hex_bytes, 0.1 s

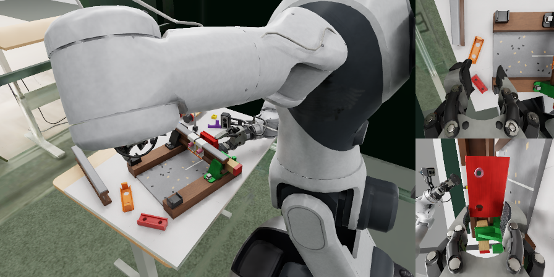R 38 614 790, -90 7 -43, 7 100 2, 53. L -214 482 592, -33 87 37, 75 0 67, 37. Camera 698, 0 60 80, 100 0 0

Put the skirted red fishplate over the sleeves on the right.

7DC8088128367E27F2E58800800800800800800B11
